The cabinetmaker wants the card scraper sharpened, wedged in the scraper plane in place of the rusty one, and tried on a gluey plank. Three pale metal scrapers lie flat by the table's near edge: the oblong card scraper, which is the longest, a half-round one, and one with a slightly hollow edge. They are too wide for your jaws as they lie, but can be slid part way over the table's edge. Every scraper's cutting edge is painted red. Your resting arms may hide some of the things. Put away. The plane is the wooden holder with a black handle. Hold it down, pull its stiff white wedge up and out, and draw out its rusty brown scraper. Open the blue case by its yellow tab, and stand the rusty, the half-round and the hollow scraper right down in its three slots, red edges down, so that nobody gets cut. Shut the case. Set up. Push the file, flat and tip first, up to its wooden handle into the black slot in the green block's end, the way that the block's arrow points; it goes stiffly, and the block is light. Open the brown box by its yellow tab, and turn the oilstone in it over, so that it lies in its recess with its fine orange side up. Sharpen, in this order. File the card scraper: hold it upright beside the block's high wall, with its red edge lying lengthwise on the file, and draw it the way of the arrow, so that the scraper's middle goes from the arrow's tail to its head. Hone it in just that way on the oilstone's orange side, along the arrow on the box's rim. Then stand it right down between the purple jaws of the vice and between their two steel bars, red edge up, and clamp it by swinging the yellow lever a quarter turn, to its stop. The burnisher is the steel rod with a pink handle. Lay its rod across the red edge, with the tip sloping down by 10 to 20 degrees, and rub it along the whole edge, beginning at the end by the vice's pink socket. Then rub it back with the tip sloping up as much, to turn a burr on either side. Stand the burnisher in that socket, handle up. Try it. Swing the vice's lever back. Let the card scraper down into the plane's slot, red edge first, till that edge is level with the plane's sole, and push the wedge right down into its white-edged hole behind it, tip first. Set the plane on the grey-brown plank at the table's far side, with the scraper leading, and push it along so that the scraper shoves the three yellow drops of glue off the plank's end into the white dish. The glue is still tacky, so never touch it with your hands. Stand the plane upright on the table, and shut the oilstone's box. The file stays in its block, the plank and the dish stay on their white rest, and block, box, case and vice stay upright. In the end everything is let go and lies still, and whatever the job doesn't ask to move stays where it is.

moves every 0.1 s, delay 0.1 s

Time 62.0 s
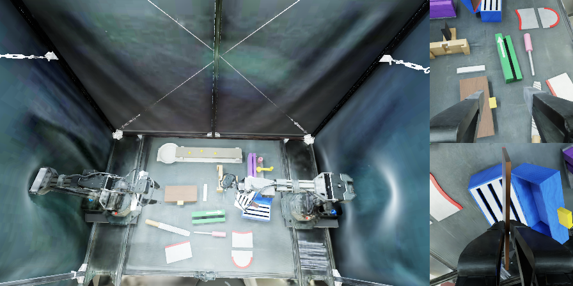C564 R540764308509600499547497588004 L446733302578562493491501400040

R524505486498484498497 L504511499501500504500
R520506488498487498497 L504511500501500504500
R519508490498487498497 L504511499501501504500
R519508490498487498497 L504511499501501504500
R517508490498489498497 L504511499501501504500
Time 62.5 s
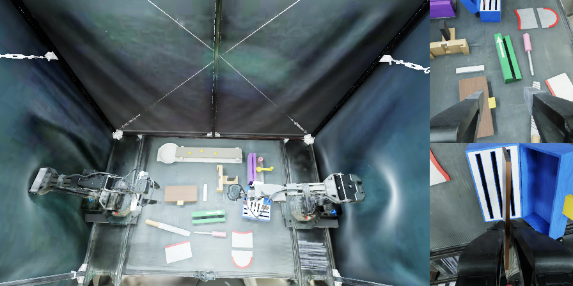C564 R550766303511599499525499597004 L446733302578562493491500400040

R511506493499493498497 L504511500501501504500
R506507495499496498497 L504511500502501504500
R503509496499497499497 L504511501502500504500
R503510497 L504511500501500504500
R503511496 L504511499501500504500
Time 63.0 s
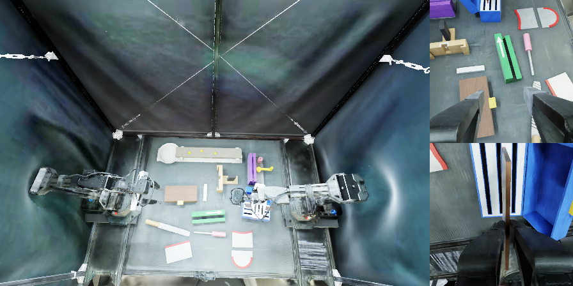C564 R553769301511599499518499598004 L446733302578562493491501400040

R503511496499498498497 L504511499501501504500
R503511496499497498497 L504511499501501504500
R503509497499498498497 L504511499501501504500
R502507497 L504511500501500504500
R502505497 L504511500501500504500
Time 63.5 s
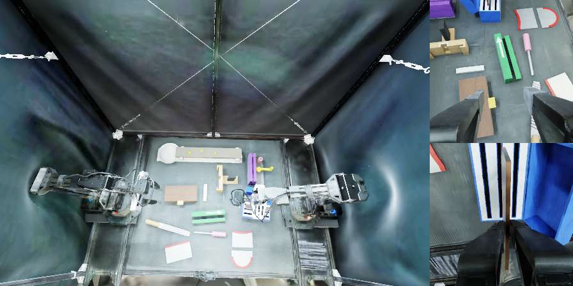C564 R553772301510599499517500599004 L446733302578562493491500400040

R502504497499499497497 L504511500501501504500
R502504497499499497497 L504511499501501504500
R502503497 L504511500501500504500
R502503497 L504511500501500504500
R501503497 L504511500502500504500
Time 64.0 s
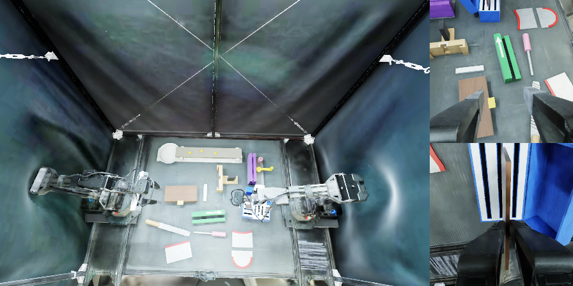C564 R553772301511599499517499599004 L446733302578562493491500400040

R501503496 L504511500502501504500
R501503497 L504511499501501504500
R501503497 L504511499501501504500
R501503497 L504511499501500504500
R501503497 L504511500501500504500
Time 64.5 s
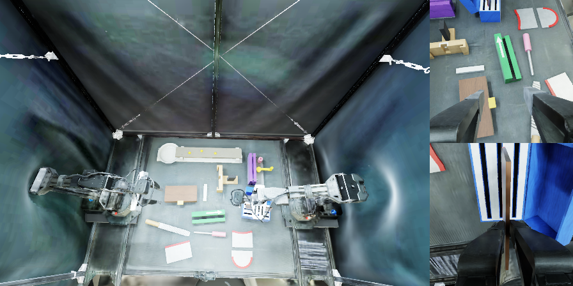C564 R553772301511599499517499599004 L446733302578562493491500400040

R501503497 L504511499501501504500
R501503497 L504511499501501504500
R501502497 L504511499501501504500
R501501498 L504511500502501504500
L504511500501501504500
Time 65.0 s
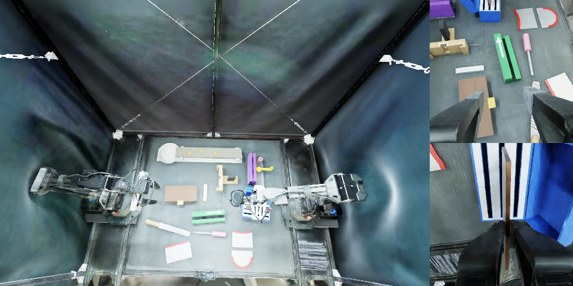C564 R554773301513599498516500599004 L446733302578562493491500400040

L504511500501501504500
L504511500501500504500
L504511500501500504500
L504511500501500504500
L504511499501501504500
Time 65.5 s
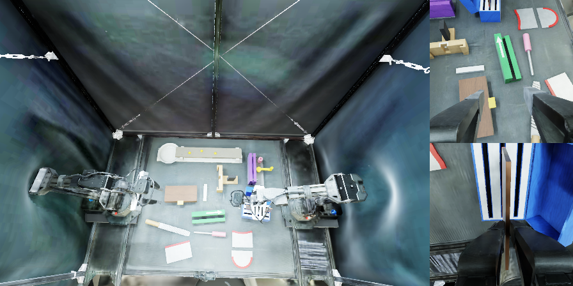C564 R554773300513599498516500599004 L446733302578562493491500400040

L504511499501500504500
R500503500 L504511499502500504500
R500506500 L504511499502501504500
R501508500 L504511499501501504500
R501509500 L504511499501501504500
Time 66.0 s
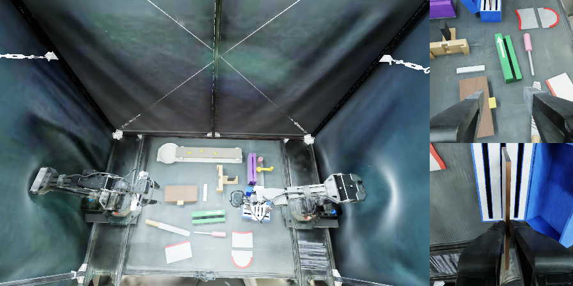C564 R554774300513599498516500599004 L446733302578562493491500400040

R501510500500499500497 L504511500501501504500
R500510499 L504511500501501504500
R498507500 L504511501501500504500
R496504500 L504511500501500504500
R495502501 L504511500502500504500
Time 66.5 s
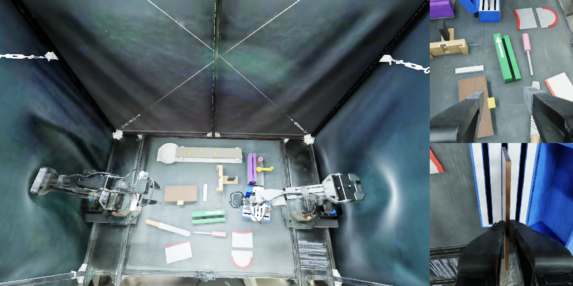C564 R554777300513599498515500599004 L446733302578562493490500400040

R493500501 L504511500501500504500
R496501501501500504497 L504511499501501504500
R498502501501500507497 L504511499501501504500
R501503500501500508497 L504511499501501504500
R504504499501501508497 L504511500502501504500
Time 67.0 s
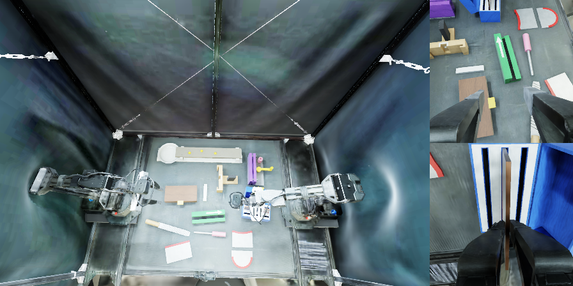C564 R553779300510599499514500599004 L446733302578562493491500400040

R504504499502501509497 L504511500501500504500
R504504499502501509497 L504511500501500504500
R502502500501500506497 L504511500501501504500
L504511499501501504500
L504511500502500504500
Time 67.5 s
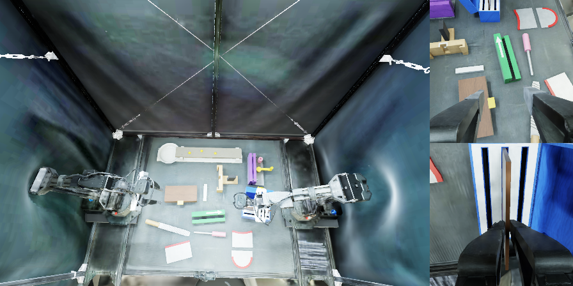C564 R554781300501600501515499599004 L446733302578562493490500400040

L504511500502500504500
L504511499501501504500
L504511499501501504500
L504511499501501504500
L504511500501500504500
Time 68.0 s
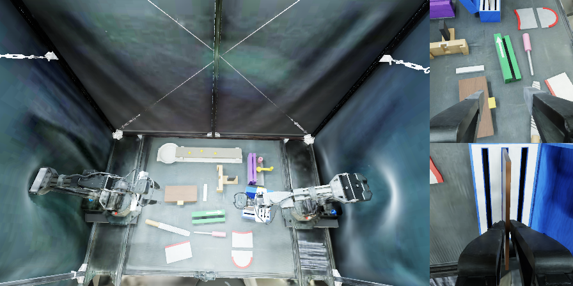C564 R554781300500600501515499599004 L446733302578562493491500400040

L504511500501500504500
L504511500501500504500
L504511500501501504500
L504511500501501504500
L504511500501500504500
L504511501501500504500
L504511500501500504500
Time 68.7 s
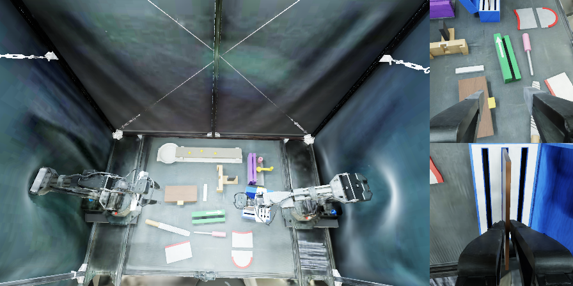C564 R554781300499600501515499599004 L446733302578562493491500400040

L504511500501500504500
L504511500502501504500
R500507500 L504511499501501504500
R500513500 L504511499501500504500
R501512500 L504511500501500504500
R501513500 L504511499501501504500
R501514501 L504511499501501504500
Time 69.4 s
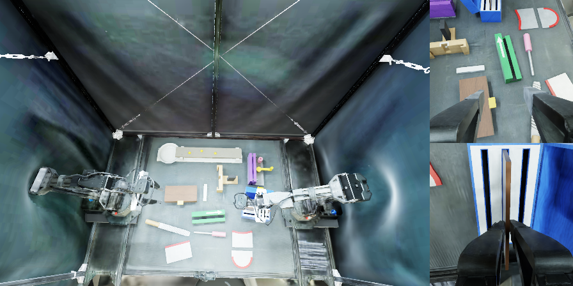C564 R554783300498600501515500599004 L446733302578562493491500400040

R502514501 L504511499502501504500
R501510501 L504511500502501504500
R502509501 L504511500501501504500
R502510501 L504511499501501504500
R502511501 L504511500501500504500
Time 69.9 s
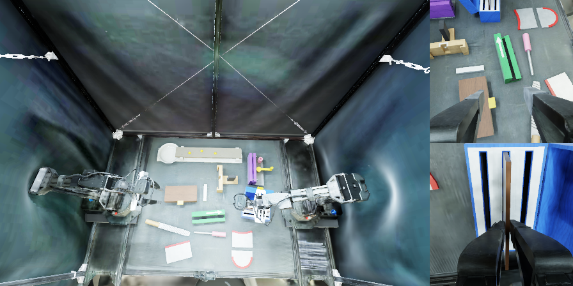C564 R554787300498600501515500599004 L446733302578562493490500400040

R501511501 L504511500501500504500
R501509501 L504511500501500504500
R502507501 L504511499501500504500
R502504501 L504511499501500504500
R502503500 L504511499501501504500
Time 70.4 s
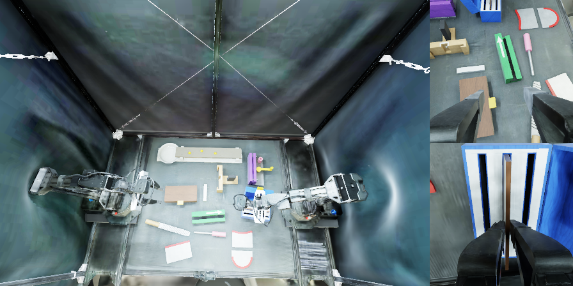C564 R554790300498600501515500599004 L446733302578562493491500400040

R502503500 L504511499501501504500
R502503500 L504511499501501504500
R502503500 L504511499501501504500
R502503500 L504511500502501504500
R501502500 L504511500502501504500
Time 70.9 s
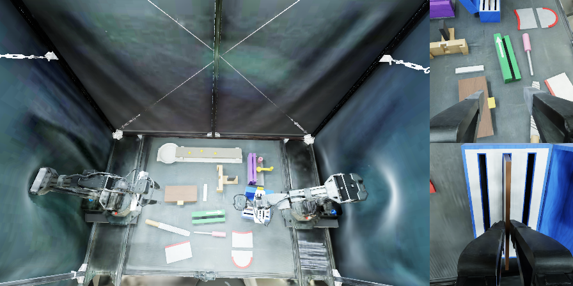C564 R554790300498600501515500599004 L446733302578562493491500400040

R502503500 L504511500502500504500
L504511500501500504500
L504511499501501504500
L504511499501501504500
L504511499501501504500
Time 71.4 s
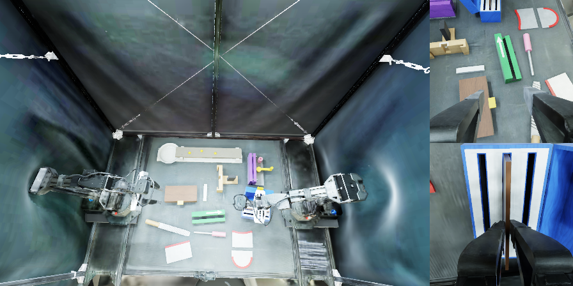C564 R554790300498600501515500599004 L446733302578562493491500400040

L504511500501501504500
L504511500501500504500
L504511501501500504500
L504511500501500504500
L504511500502501504500
L504511500502500504500
R501501500500500499515 L504511499501501504500
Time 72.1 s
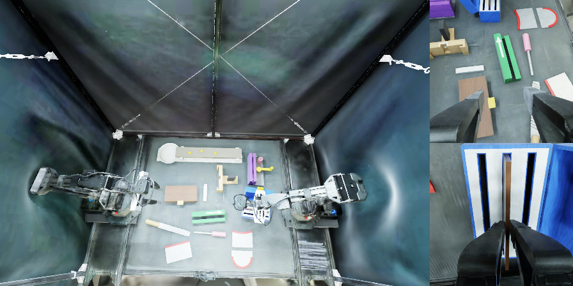C564 R554790300498600501515500599004 L446733302578562493491500400040

R501501500500500499515 L504511499501501504500
R501500501500500499511 L504511500501501504500
L504511500501500504500
L504511500501500504500
L504511500501500504500
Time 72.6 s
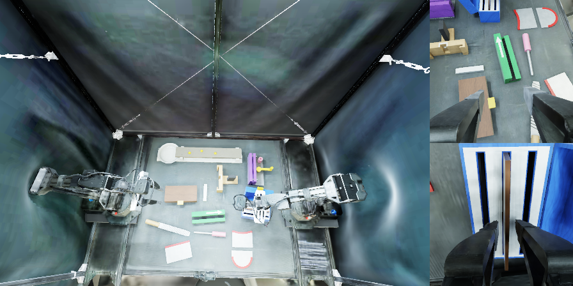C564 R555791300500600501515499599017 L446733302578562493490500400040

L504511500501500504500
L504511500501500504500
L504511500501501504500
R497479498 L504511499501501504500
R497458497500500501500 L504511500501500504500
R490458484500499502500 L504511500502500504500
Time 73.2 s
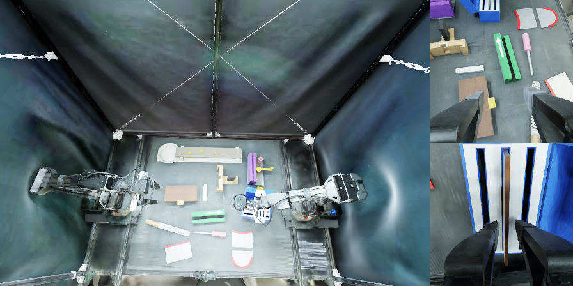C564 R555787300501600501515499599017 L446733302578562493490500400040

R484470472500498503500 L504511500501500504500
R482481467500496502500 L504511499501501504500
R485488464500496501500 L504511499501501504500
R487492461500496501500 L504511499501501504500
R488495461500496501500 L504511499501501504500
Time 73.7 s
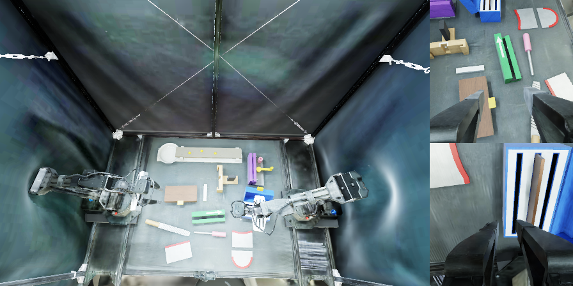C564 R550777289500600501513499599017 L446733302578562493491500400040

R490502461500497501500 L504511500502500504500
R492508461500497501500 L504511500502500504500
R492510462499497502500 L504511499501501504500
R493515463499497502500 L504511499501501504500
R494519464499497502500 L504511499501501504500
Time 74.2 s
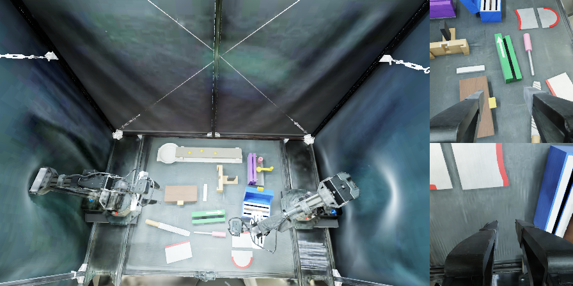C564 R548781273500600501509499600017 L446733302578562493491500400040

R495520466500497501500 L504511500501500504500
R498521466499497502500 L504511500501500504500
R500523468499498502500 L504511500501501504500
R502522471499498502500 L504511500501501504500
R502515480 L504511500501500504500
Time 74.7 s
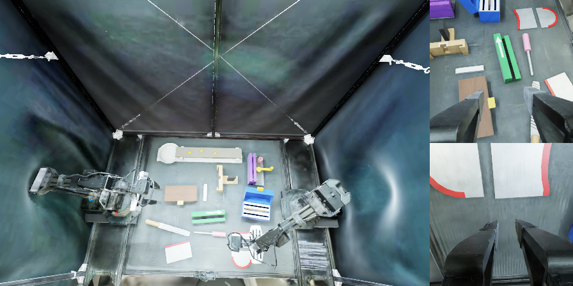C564 R547791259500600501506499600017 L446733302578562493490500400040

R502512484 L504511500502500504500
R502511486500498501500 L504511500501500504500
R503510486 L504511499501501504500
R503508487 L504511499501501504500
R502506488 L504511499501501504500
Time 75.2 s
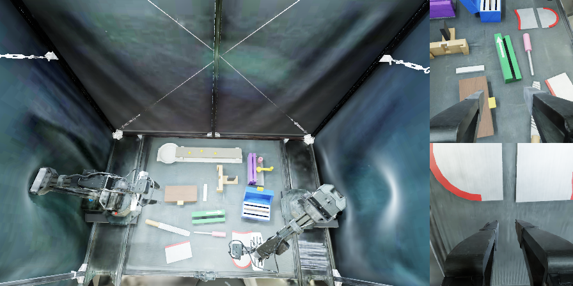C564 R549798253500600501504499600017 L446733302578562493491500400040

R501505491 L504511500501500504500
R500504492 L504511500502500504500
R501504492 L504511500502501504500
R501504491499498502500 L504511499501501504500
R501503492 L504511499501501504500
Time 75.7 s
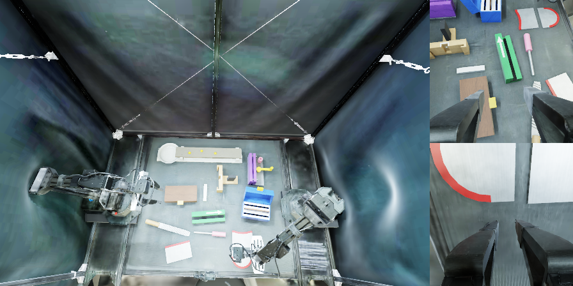C564 R550801250500600501504499600017 L446733302578562493491501400040

R501501495 L504511500501500504500
R500500497 L504511500501500504500
R500499498 L504511500501501504500
R500499499 L504511500501501504500
R500498498 L504511500501500504500
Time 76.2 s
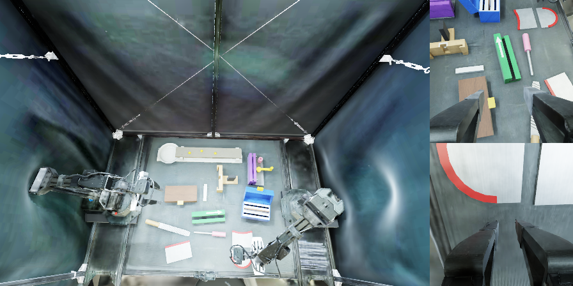C564 R550801249499600500503500600017 L446733302578562493490500400040

R500499499 L504511501502500504500
R500498498 L504511500501500504500
R500498498 L504511499501501504500
R500499499 L504511499501501504500
R500499499 L504511499501501504500
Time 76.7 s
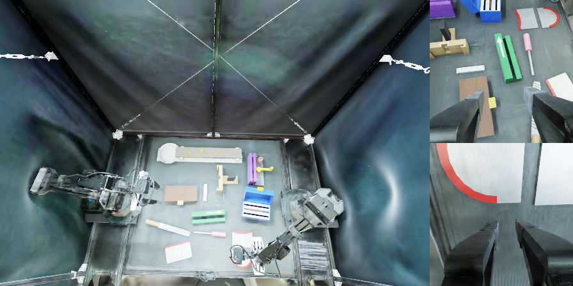C564 R550801249499600500503500600017 L446733302578562493491500400040

R500498498 L504511499501501504500
R500498498 L504511499501500504500
R500499499 L504511500501500504500
R500498498 L504511500502500504500
R500498498 L504511499502501504500
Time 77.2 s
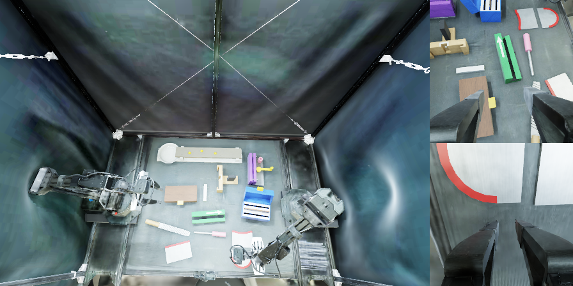C564 R550801249499600500503500600017 L446733302578562493491500400040

R500498498 L504511499501501504500
R500498498 L504511499501501504500
R500498498 L504511499501501504500
R500498499 L504511500501501504500
L504511500501501504500
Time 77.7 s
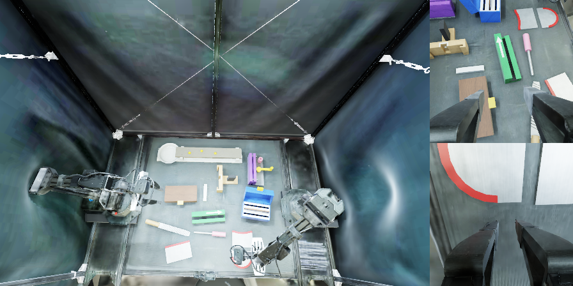C564 R550801249499600501503499600017 L446733302578562493491500400040

L504511500501500504500
L504511500501500504500
R501504500500500500490 L504511500501500504500
R500507499500500500490 L504511500501500504500
R502510500500500500495 L504511500501500504500
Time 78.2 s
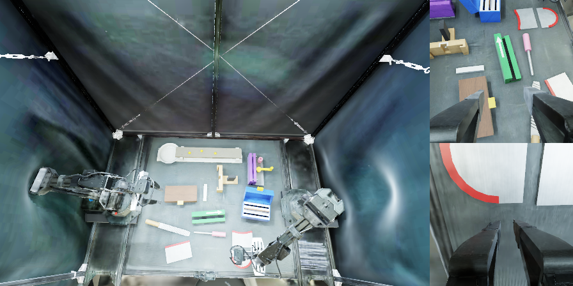C564 R550802248498600500502500600009 L446733302578562493491500400040

R503509501 L504511499501501504500
R503510502 L504511499501501504500
R503510502 L504511499502501504500
R504511502 L504511500502500504500
R504511502 L504511499501501504500
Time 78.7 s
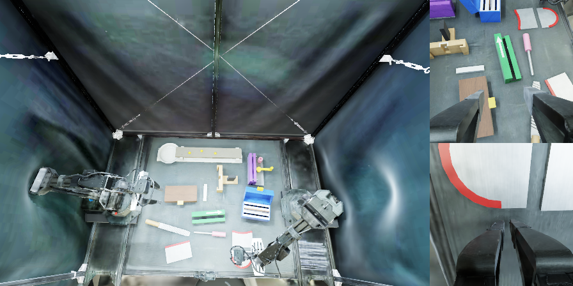C564 R550805248498600500502500600005 L446733302578562493491500400040

R503509502 L504511499501501504500
R503507502 L504511500501500504500
R502504502 L504511500501500504500
R502503502 L504511499501501504500
R503503502 L504511500501500504500
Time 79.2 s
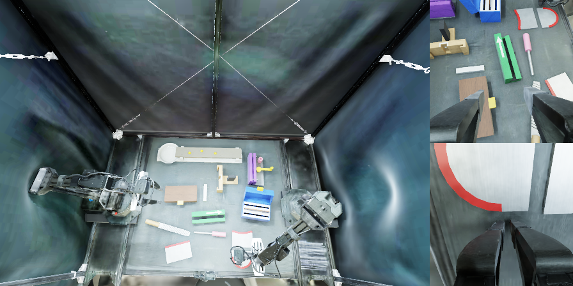C564 R550806248498600500502500600005 L446733302578562493491500400040

R502503502 L504511500501500504500
R502503503 L504511500501501504500
R502503502 L504511500501501504500
R503503502 L504511500501500504500
R502503502 L504511500501500504500
R502503503 L504511499501500504500
R502503503 L504511499501501504500
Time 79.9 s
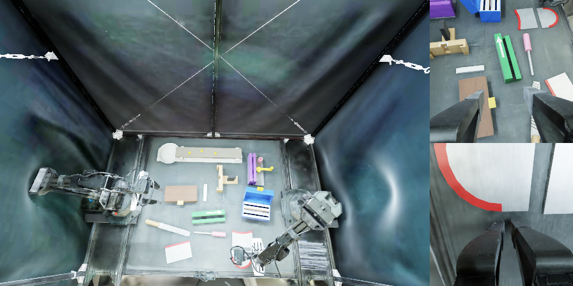C564 R550806248498600500502500600005 L446733302578562493491500400040

R503503503 L504511499501501504500
R502503503 L504511499501501504500
R502503502 L504511499502501504500
R498503502 L504511500502501504500
R495503502 L504511500502501504500
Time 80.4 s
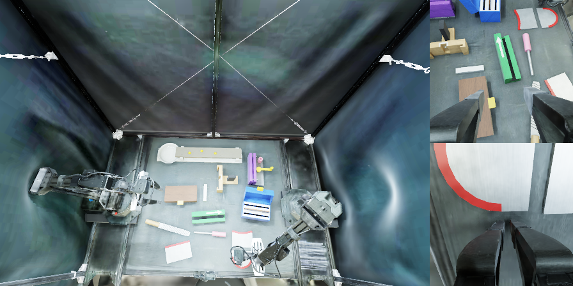C564 R551807248498600500502500600005 L446733302578562493491500400040

R487502502500498499500 L504511499501500504500
R480501502500496499500 L504511499501500504500
R476500502500496500500 L504511499501501504500
R478500502500497500500 L504511499501501504500
R481500501500497500500 L504511499501501504500
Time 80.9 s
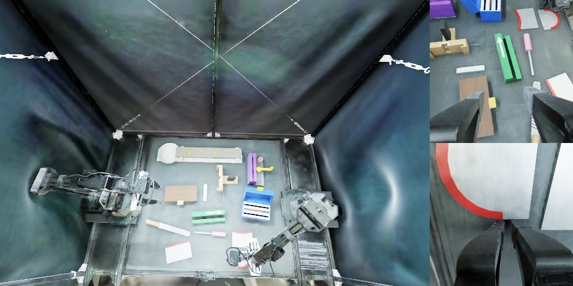C564 R546807248499600500497500600005 L446733302578562493491500400040

R487500502 L504511500501500504500
R488500502 L504511500501500504500
R488500501500498500500 L504511500501501504500
R487500501 L504511499501501504500
R487500501500498500500 L504511500502500504500
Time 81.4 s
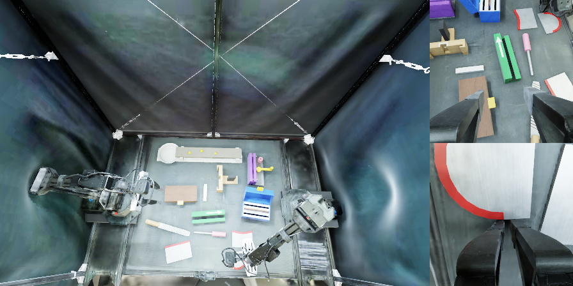C564 R541807248499600500494500600005 L446733302578562493490500400040

R487499501 L504511500502500504500
R489500502500499500500 L504511499501501504500
R492500502 L504511499501501504500
R494499502 L504511499501501504500
R495499502 L504511500501500504500
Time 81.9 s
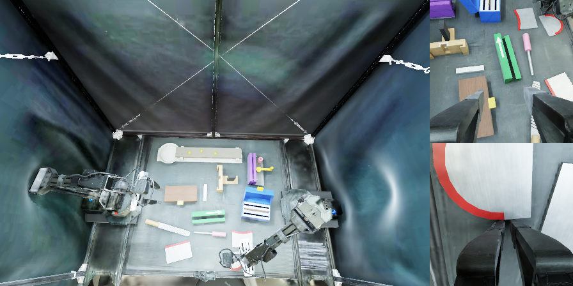C564 R538807248499600500492500600005 L446733302578562493491500400040

R495499502 L504511500501500504500
R496500501 L504511500501500504500
R496499501 L504511500501501504500
R497500501 L504511500501501504500
R497500501 L504511500501500504500
R497500501 L504511500501500504500
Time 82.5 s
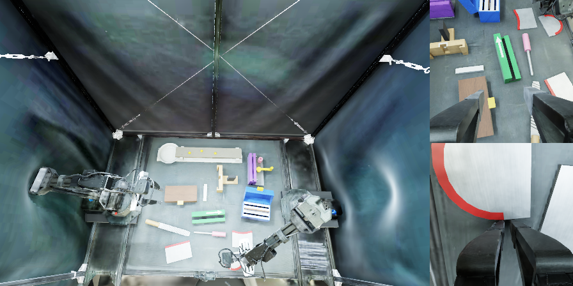C564 R538807248499600500492500600005 L446733302578562493490500400040

R497499501 L504511500501500504500
R497499501 L504511499501501504500
R497500501 L504511499501501504500
R498499500 L504511500501500504500
R497499501 L504511500502500504500
R497499501 L504511500502501504500
R497499501 L504511499501501504500
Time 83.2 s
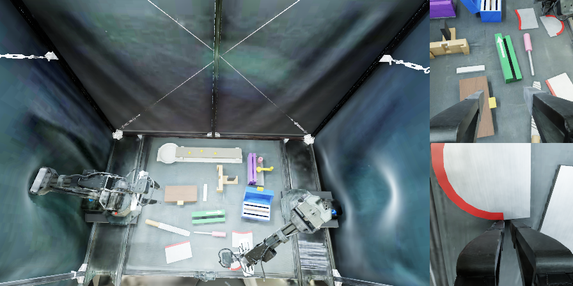C564 R538807248499600500492500600005 L446733302578562493491500400040

R498500500 L504511499501501504500
R497499501 L504511500501500504500
R498500501 L504511500501500504500
R498500501 L504511499501501504500
R503482501500499500500 L504511499501501504500
R507464501500498500500 L504511500501500504500
R502463500499490501500 L504511500501500504500
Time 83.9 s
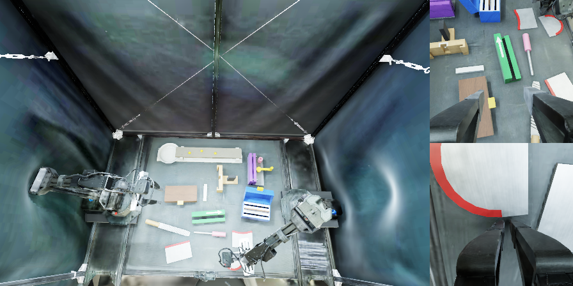C564 R538805249500600501491499600005 L446733302578562493491500400040

R496472499499483502500 L504511500502500504500
R492486499499480501500 L504511499501501504500
R490493499499479501500 L504511499501501504500
R488497500499479501500 L504511499501501504500
R488499502499480500500 L504511500501500504500
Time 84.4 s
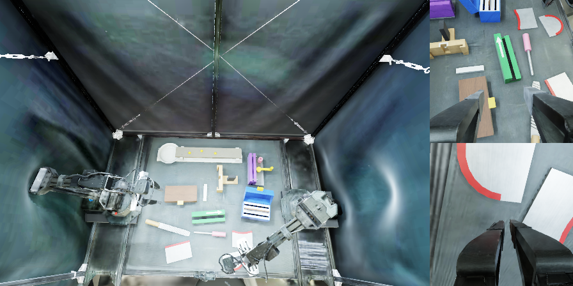C564 R537797249499600500464500593005 L446733302578562493491500400040

R488501502500480500500 L504511500501500504500
R487501502500480500500 L504511500501500504500
R488502501500479500500 L504511500501500504500
R488502502500479500500 L504511500501501504500
R488502502500479500500 L504511500501501504500
